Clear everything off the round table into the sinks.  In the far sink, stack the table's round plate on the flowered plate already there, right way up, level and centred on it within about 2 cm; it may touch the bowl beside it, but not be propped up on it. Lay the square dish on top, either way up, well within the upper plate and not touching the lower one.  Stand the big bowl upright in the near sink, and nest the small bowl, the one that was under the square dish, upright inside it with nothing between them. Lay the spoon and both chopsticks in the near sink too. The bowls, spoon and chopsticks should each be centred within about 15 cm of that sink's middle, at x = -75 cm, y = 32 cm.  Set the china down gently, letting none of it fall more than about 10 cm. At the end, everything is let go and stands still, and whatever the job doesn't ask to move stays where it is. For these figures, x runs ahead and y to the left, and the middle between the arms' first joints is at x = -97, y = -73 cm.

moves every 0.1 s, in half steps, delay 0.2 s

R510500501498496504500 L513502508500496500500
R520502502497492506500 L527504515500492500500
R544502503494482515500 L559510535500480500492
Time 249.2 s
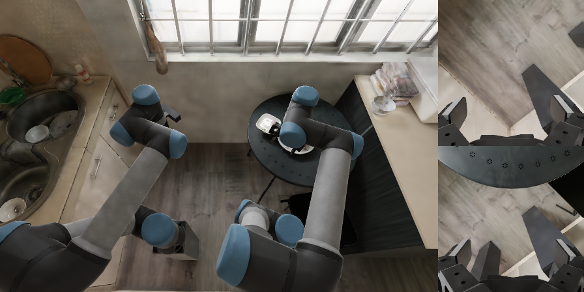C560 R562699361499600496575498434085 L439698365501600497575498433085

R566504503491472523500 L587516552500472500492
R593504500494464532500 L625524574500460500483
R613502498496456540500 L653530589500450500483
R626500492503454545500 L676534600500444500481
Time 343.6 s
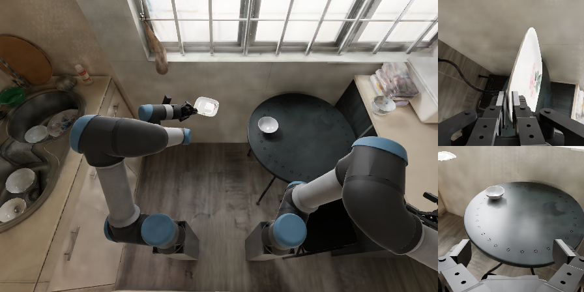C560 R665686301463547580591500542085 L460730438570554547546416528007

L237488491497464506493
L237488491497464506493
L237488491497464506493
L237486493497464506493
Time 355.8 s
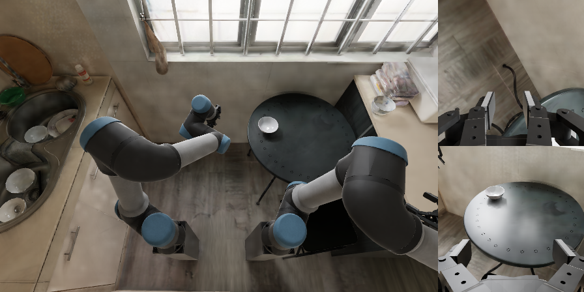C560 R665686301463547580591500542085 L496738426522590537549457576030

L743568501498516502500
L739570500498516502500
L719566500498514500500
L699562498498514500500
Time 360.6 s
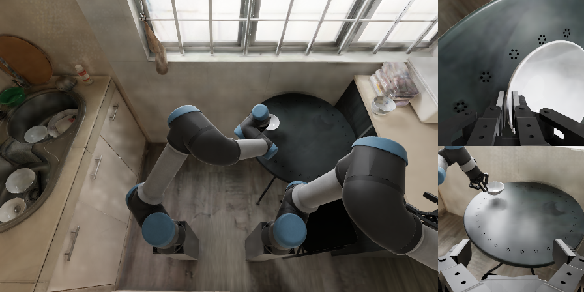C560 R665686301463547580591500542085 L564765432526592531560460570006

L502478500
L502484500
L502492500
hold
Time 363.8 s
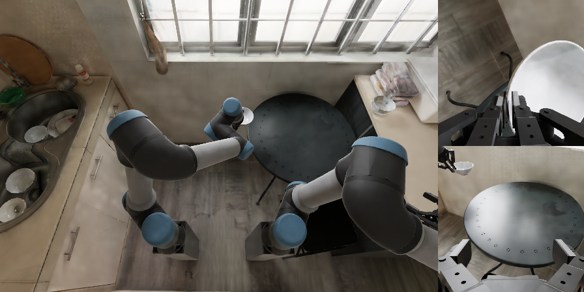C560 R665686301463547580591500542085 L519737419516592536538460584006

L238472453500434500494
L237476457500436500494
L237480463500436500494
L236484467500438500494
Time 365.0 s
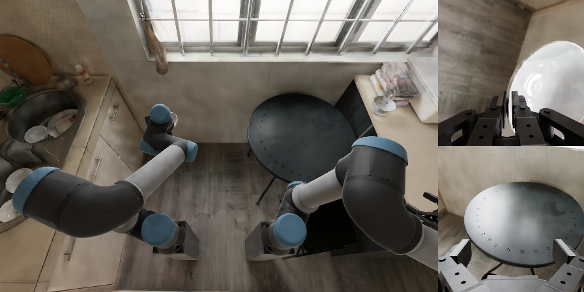C560 R665686301463547580591500542085 L426730406486592537468460586006

L242490435498444500494
L244490431498446500494
L246490428500448500494
L249492424500448500494
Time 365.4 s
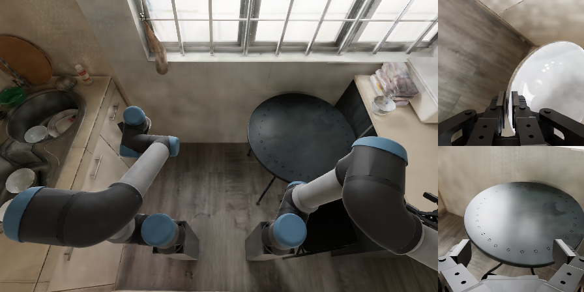C560 R665686301463547580591500542085 L395729400478592533448461576006

L251492420500450500494
L254492416500452498494
L256494411500454498494
L259494407500456498494
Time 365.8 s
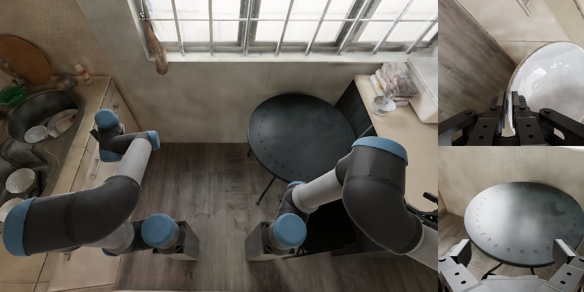C560 R665686301463547580591500542085 L366728392472592527433461563006

L261496405500458500494
L263496403500458500494
L263496401500460500494
L263498401500460500494
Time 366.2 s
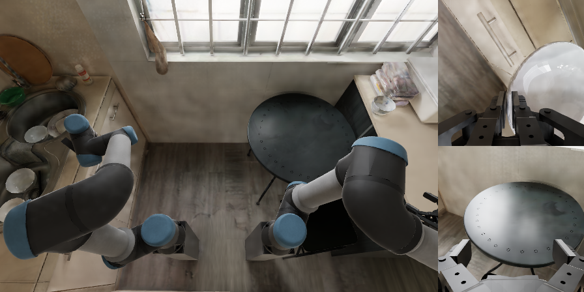C560 R665686301463547580591500542085 L337727381468592521422462550006

L264498399500460500494
L266498400500460500494
L265506402500462500494
L267514406500462500494
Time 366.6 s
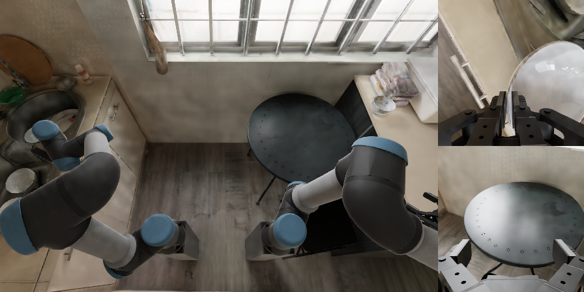C560 R665686301463547580591500542085 L309727370465592515415461536006

L274540419500470500494
L282562434500476498494
L300590452500484498494
L314610467500490498494
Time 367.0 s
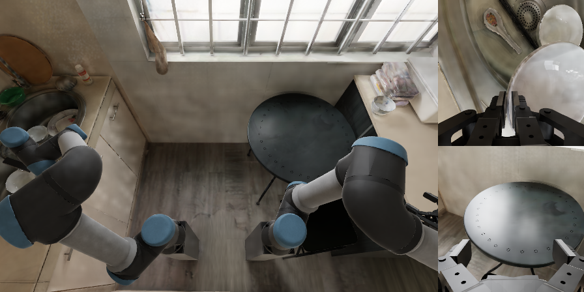C560 R665686301463547580591500542085 L281729360463592510411461523006

L329622481
L340628488
L354628496
L365624499
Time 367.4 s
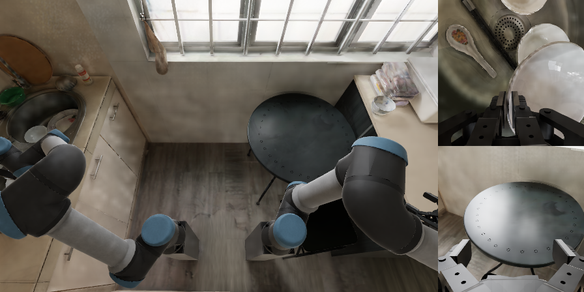C560 R665686301463547580591500542085 L258741356463593508409462518006

L389604500
L411584500
L440556497
L464534498
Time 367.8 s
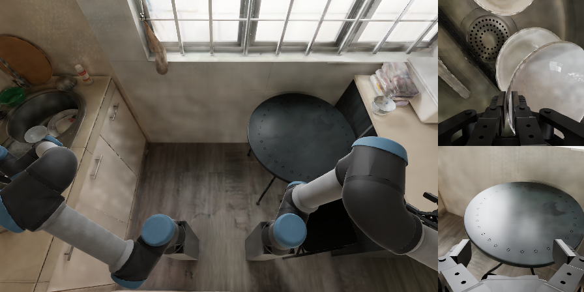C560 R665686301463547580591500542085 L243756356463593507409462518006

L478518496
L488508497
L492502495
L494500495
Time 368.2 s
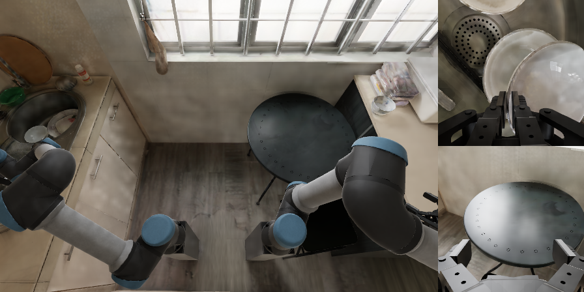C560 R665686301463547580591500542085 L237761357463593507409462518006

L496498496
hold
hold
hold
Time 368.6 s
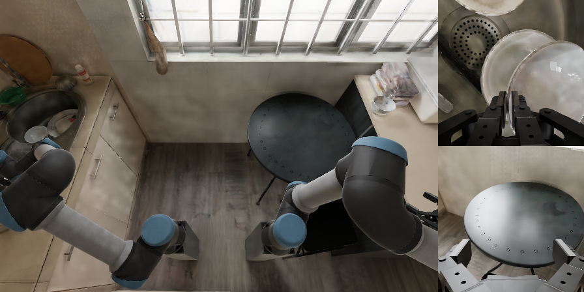C560 R665686301463547580591500542085 L237762356463593507409462518006

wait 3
L502514498
L503530494
L505550492
L505566491
L505570492
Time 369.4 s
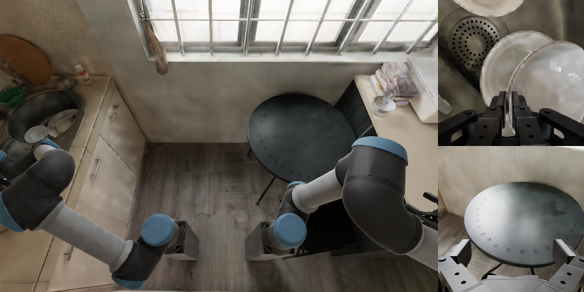C560 R665686301463547580591500542085 L236762356463592508409462518006

L505568494
L505554494
L504538496
L504526496500500500514
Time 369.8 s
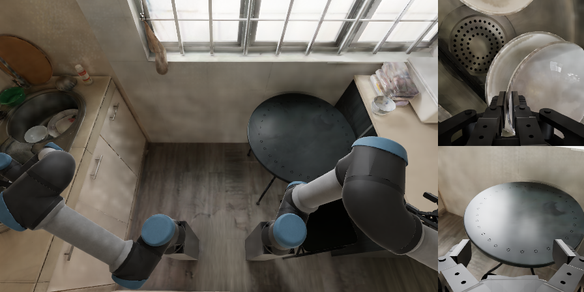C560 R665686301463547580591500542085 L236769355462592508409462518006

L504516496500500500508
L504512496500500500508
L504510496500500500508
L504508496
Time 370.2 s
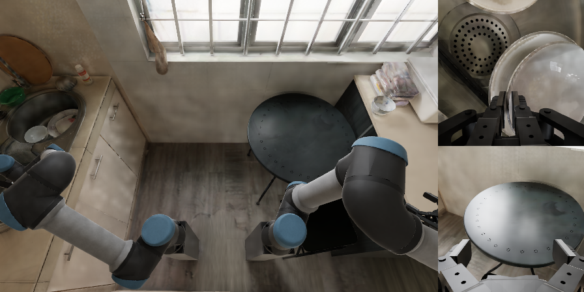C560 R665686301463547580591500542085 L236772355462592508410461518008

L502508498
L502506498
L502504498
L502504498
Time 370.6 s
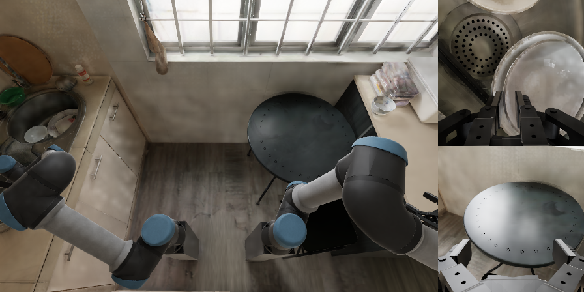C560 R665686301463547580591500542085 L237773355462592508410461518014

L502504498
L502504500
L502504500
hold
L502504500
L502504500
L508488499
L514472498
L529446495
L539422494
L567394493
L591374492
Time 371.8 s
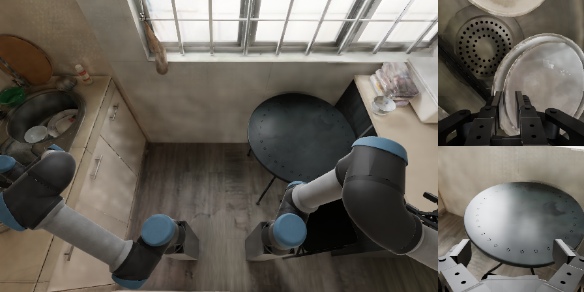C560 R665686301463547580591500542085 L238771354462592508409462518014

L616358491500500500505
L634348489500500502505
L646340486499500506527
L653336485501500508527
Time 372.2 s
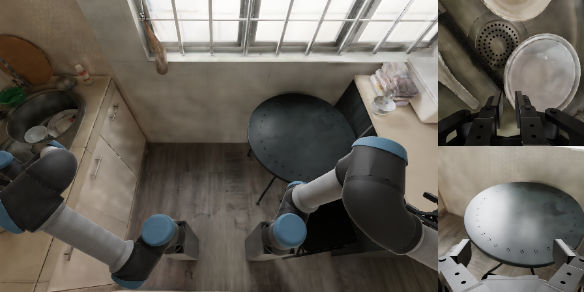C560 R665686301463547580591500542085 L248758353463592508409462518014

L649342482503500512540
L641350481502500516540
L616376485502500514540
L594398486502500514540
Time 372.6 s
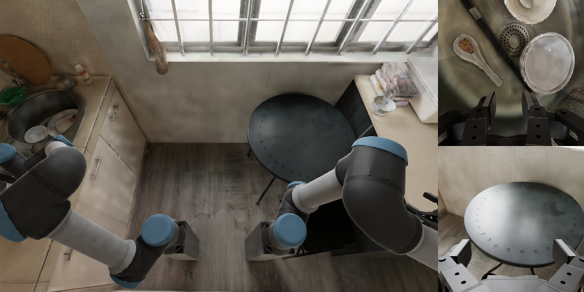C560 R665686301463547580591500542085 L265740351460591508410459518035

L563428493503500510536
L539452496503500508527
L522470500502500504521
L512480501502500504509
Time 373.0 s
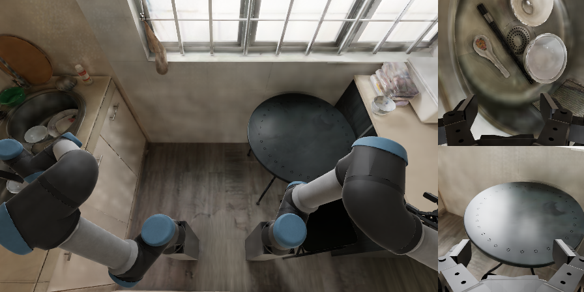C560 R665686301463547580591500542085 L277728349456589508413455517070

L506486503
L504488502
L502490502
L500492502
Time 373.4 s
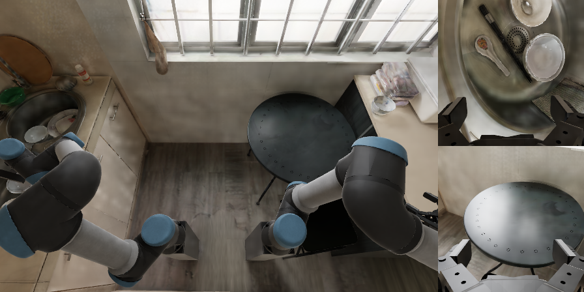C560 R665686301463547580591500542085 L279726348454588509413453517085

L500496502
hold
hold
hold
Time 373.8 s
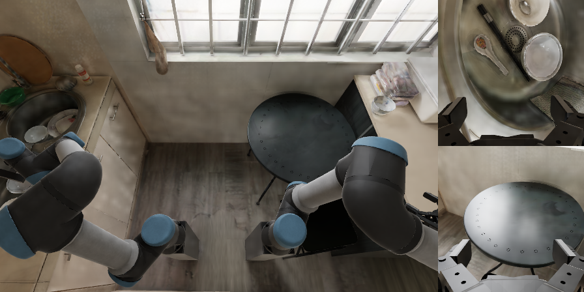C560 R665686301463547580591500542085 L279725349453588509414453517085

hold
hold
hold
hold
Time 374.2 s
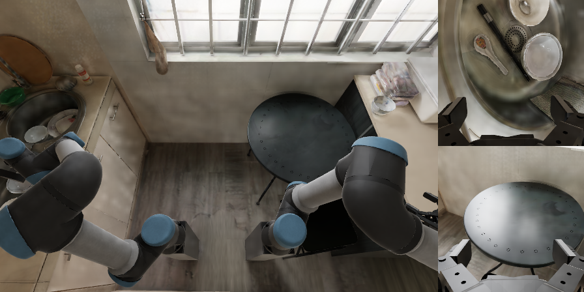C560 R665686301463547580591500542085 L279725349453588509414453517085

hold
hold
hold
hold
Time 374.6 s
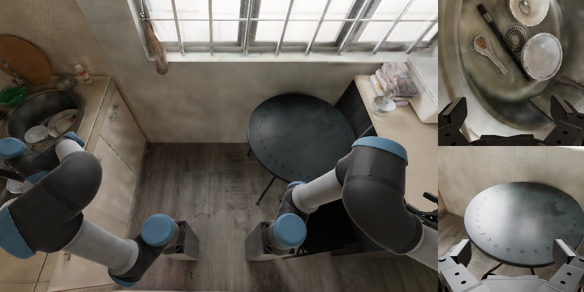C560 R665686301463547580591500542085 L279725349453588509414453517085

hold
hold
hold
hold
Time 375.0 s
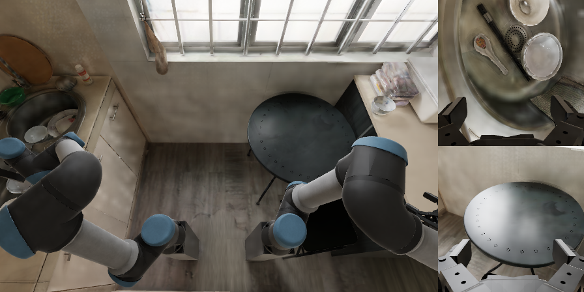C560 R665686301463547580591500542085 L279725349453588509414453517085

done
